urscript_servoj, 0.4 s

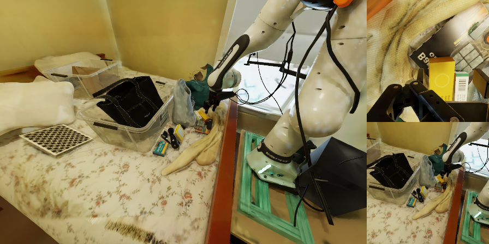R joints -16 10 -19 -148 7 156 -9, 364 -255 134, 0 1 -100, 52 86 1, 68. Camera 260 490 596, 30 -72 -63, -90 -44 7
servoj([-0.2726, 0.1829, -0.3280, -2.5779, 0.1186, 2.7235, -0.1602])
rq_move(59)

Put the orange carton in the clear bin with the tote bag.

servoj([-0.3029, 0.2828, -0.2889, -2.5238, 0.1849, 2.7718, -0.2185])
rq_move(57)
